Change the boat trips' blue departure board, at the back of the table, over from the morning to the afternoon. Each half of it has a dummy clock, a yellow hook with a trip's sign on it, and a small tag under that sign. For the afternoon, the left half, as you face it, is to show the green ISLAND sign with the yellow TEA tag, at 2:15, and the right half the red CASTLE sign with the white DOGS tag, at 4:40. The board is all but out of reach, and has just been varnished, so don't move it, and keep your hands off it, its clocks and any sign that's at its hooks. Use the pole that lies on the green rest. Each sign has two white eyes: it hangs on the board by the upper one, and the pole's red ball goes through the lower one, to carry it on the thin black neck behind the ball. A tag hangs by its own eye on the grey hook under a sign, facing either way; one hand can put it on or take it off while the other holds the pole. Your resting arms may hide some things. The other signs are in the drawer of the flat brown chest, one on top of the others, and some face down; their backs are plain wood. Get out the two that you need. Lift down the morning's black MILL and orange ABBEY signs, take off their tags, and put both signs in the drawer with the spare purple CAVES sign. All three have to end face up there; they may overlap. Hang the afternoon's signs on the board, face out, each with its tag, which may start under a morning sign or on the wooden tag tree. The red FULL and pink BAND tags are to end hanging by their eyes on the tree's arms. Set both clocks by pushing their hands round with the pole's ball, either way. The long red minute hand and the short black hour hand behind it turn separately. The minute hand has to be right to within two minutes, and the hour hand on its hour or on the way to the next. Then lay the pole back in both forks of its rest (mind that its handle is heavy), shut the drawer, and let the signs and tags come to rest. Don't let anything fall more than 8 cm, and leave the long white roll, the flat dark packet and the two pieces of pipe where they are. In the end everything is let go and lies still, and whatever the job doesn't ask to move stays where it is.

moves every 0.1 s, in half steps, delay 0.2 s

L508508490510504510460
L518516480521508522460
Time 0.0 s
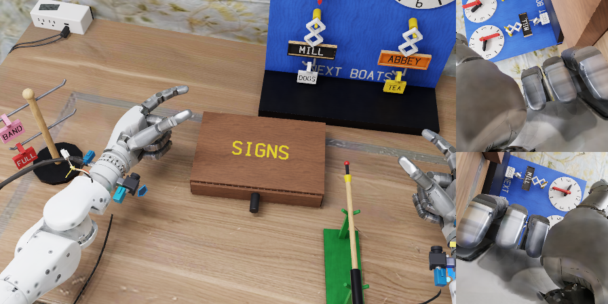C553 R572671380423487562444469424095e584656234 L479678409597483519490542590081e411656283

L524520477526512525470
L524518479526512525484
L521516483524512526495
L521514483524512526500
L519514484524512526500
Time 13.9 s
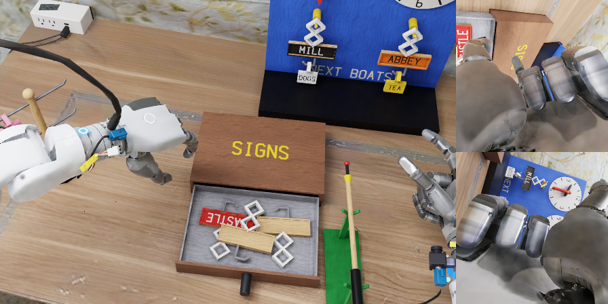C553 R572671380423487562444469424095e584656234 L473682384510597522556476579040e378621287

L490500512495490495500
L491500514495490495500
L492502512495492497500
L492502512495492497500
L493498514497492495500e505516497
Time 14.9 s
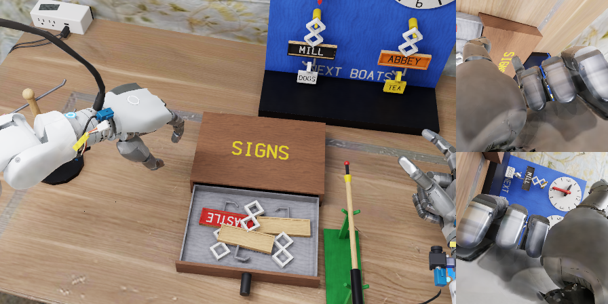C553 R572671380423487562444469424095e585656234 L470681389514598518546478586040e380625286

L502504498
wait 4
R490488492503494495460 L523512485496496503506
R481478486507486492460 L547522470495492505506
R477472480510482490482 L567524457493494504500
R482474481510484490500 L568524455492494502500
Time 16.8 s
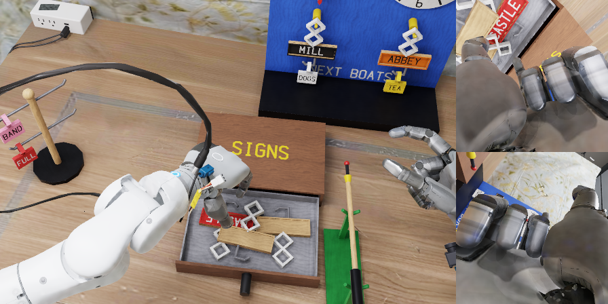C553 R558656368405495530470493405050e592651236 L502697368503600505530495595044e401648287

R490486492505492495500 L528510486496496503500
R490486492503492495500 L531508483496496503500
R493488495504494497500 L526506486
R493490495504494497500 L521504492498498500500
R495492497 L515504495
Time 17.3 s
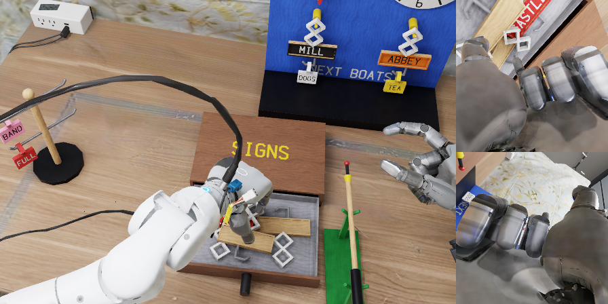C553 R556652366403498523477498403050e594649238 L510700363501600502527498596044e409652288

R495494497502498498500 L513502495
R495494497502496498500 L511502494500498500500
R495494497 L511504494498496500500
R497492496502496498500 L513504493
R498496498 L508500498
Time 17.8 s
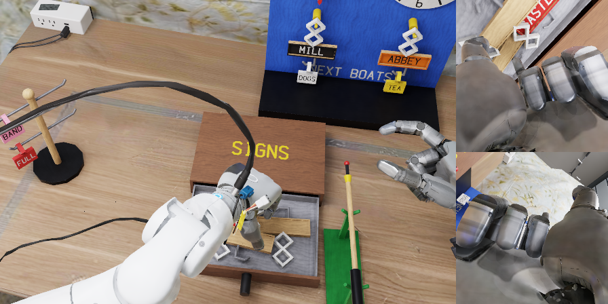C553 R555651366402500521479499402050e595649238 L512701361500600500526499597044e412654288

L502498502
L499498504
L499498504
L501496504
L501496504
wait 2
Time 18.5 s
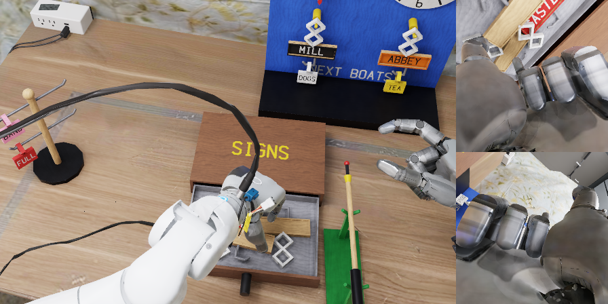C553 R555651365402500520480500402050e595648239 L513702361500600500525500597044e414655288

hold
L498516500
L498528500
L497534496
L501530494
L501520494
L501516494
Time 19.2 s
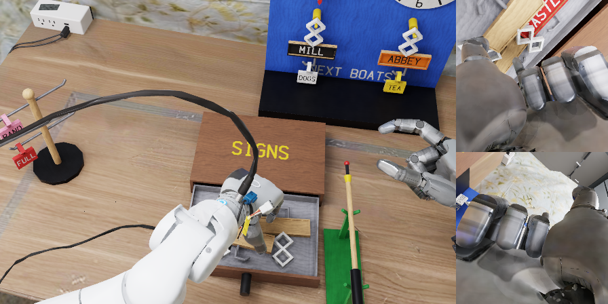C553 R555651365402500520480500402050e595648239 L513706362500600501525499597044e414655287

L501516496
L501518496
L501520494
L501518494
L501514494
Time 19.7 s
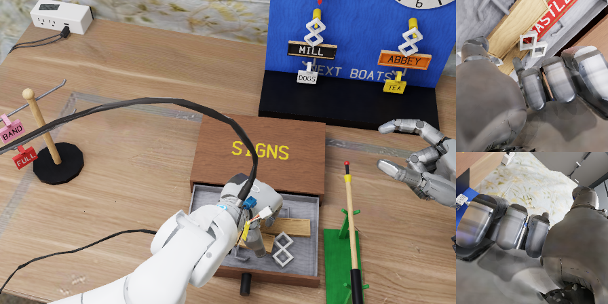C553 R555651365402500520480500402050e595648239 L513710362500600501525499597044e414656286

L501506496
L501504496
L503504495
L501502496
L501502496
L501502496
hold
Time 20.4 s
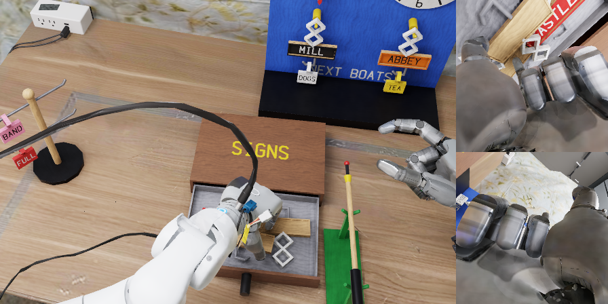C553 R555651365402500520480500402050e595648239 L513711362500600500525499597045e415656286

hold
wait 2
L500502500500500502479
L500504500500500502479
L500502500500500500493
hold
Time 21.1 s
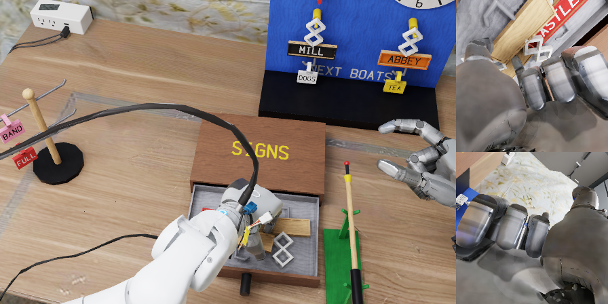C553 R555651365402500520480500402050e595648239 L513711361500600501525499597031e415656286

hold
hold
L498502502500498500507
hold
hold
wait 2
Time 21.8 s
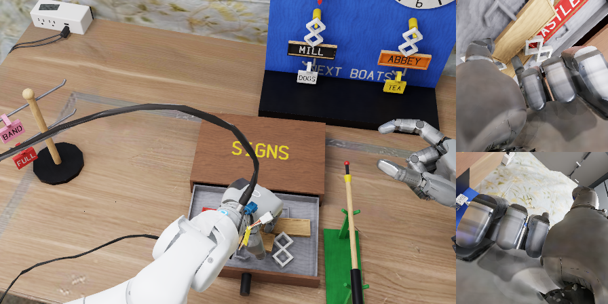C553 R555651366402500520480500402050e595649239 L513711361500600500525500597031e415656286

R492500502 L498488500500500500490
R484500503 L498474500
R480500502 L500446502
R480500502 L502424508
R486500503 L504434511503500495490
R484502503 L503440514501500484490
R482500504 L499440513495500475490
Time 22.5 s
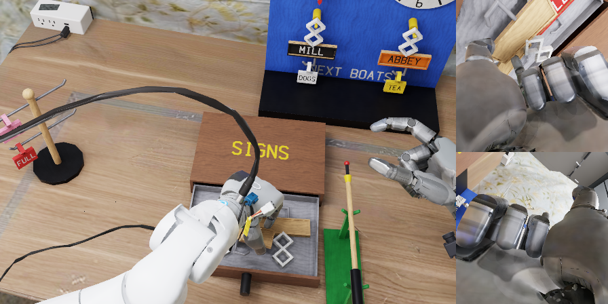C553 R551651366402500520480500402050e594649239 L513700361503600499525500597031e412654287

R478500503 L493436518496498470490
R478500503 L492438518495498466490
R478500504 L493442514493498465490
R478500504 L489442517493496465490
R478500504 L491442516495498464490
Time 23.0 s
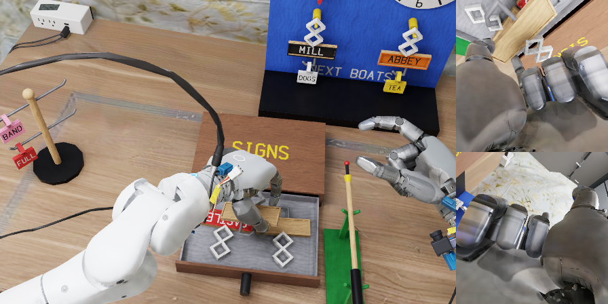C553 R546651367402500520480500402050e593650239 L514686363531595492525500597031e406653283

R478500503 L489444517495498464490
R478500504 L489446517493498467490
R478500504 L489446517493496467490
R478498504 L493444516493498465490
R478498503 L495446513492498463490
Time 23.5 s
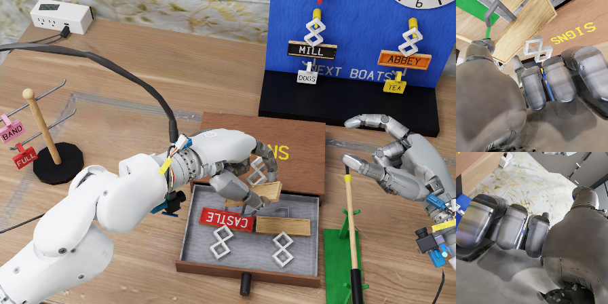C553 R541651368402500520480500402050e591651240 L513672366559579486524499597031e402653277

R478500503 L493446516493496465490
R478500504 L493446516493498465490
R478500504 L495444515493498465490
R478498504 L493444516493498465490
R478500504 L497442513492498463490
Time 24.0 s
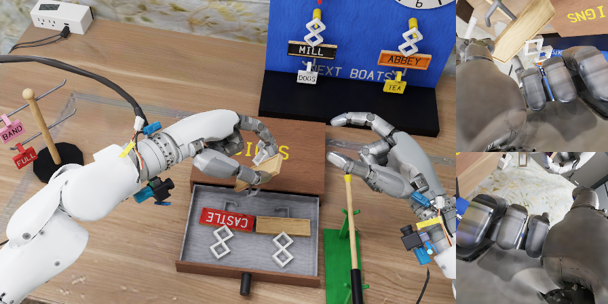C553 R536650369402500520480500402050e590652241 L512659369581556482522499597031e404656273

R478500504 L495444515492498463490
R478500504 L497444513492498463490
R478500503 L495444515493496465490
R480498502 L497448513493498467490
R484500503 L498456511496498470490
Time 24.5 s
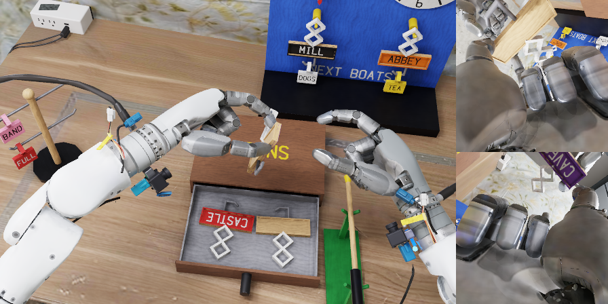C553 R531651370402500520480500402050e588653242 L512647372594528480521500598030e409659270

R486500503 L498464509497498476490
R492500502 L499474504498500488490
R494500501 L497478505498500490490
R494500501 L499474506500500488490
R492500502 L499474506500498488490
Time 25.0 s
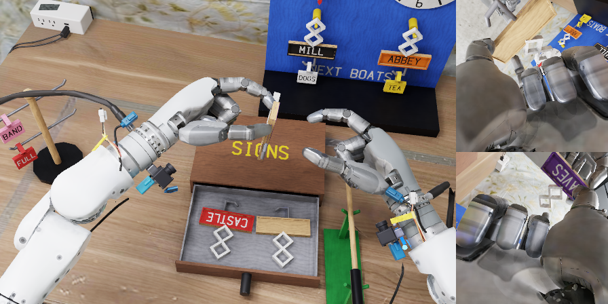C553 R529651371402500520480500402050e587654242 L511640373597511479521501598030e414661269

R492500502 L499476504500498488490
R494500501 L499476504500500488490
R494500501 L499478504500500490490
R494500501 L499478504500500490490
R496498501 L498482502501500494490
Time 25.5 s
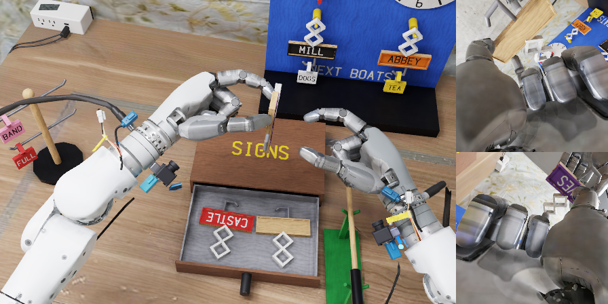C553 R527651371402500520480500402050e587654242 L511636374598502480520501598030e416662269

L498490502
L498490502
L498490502
L498490502
L500492500
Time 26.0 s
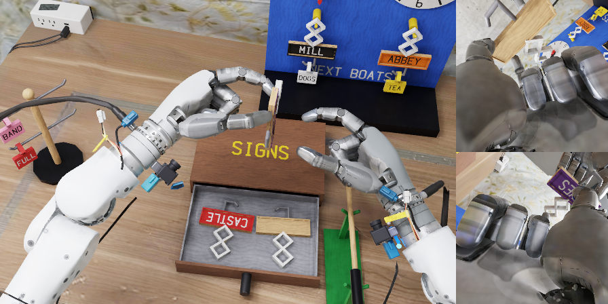C553 R527650371402500520480500402050e587654242 L511635374598499480520501598030e417662269

L500496500
hold
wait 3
R480500504
R463500508502502500500
R457498507
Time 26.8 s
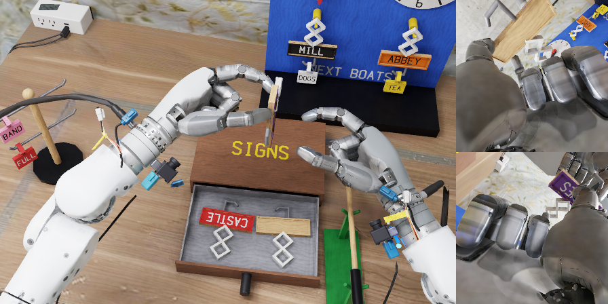C553 R525651372402501520480500402050e586655243 L511634374598499480520500598030e417662269

R464500505
R480500502
R484500501
R484500503
R480498502
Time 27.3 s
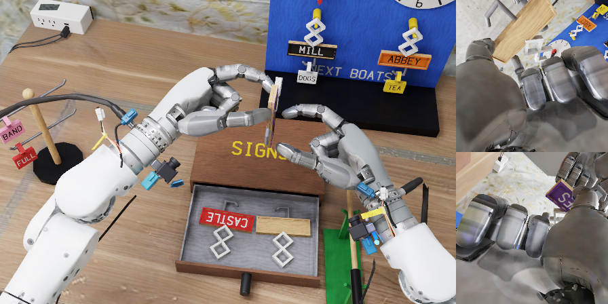C553 R519651373402501521479501402050e583656244 L511634374598499480520500598030e417662269

R482498502
R482500502
R484500503
R488500502
R494500501
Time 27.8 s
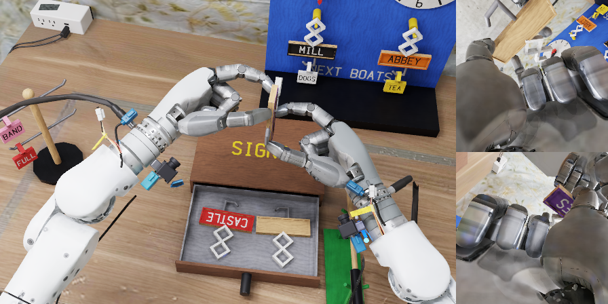C553 R515650374402500521479501402050e582656245 L511634374598499480520500598030e417662269

hold
hold
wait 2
R498502500500500500476
R498502500500500498476
R500502500500502498493
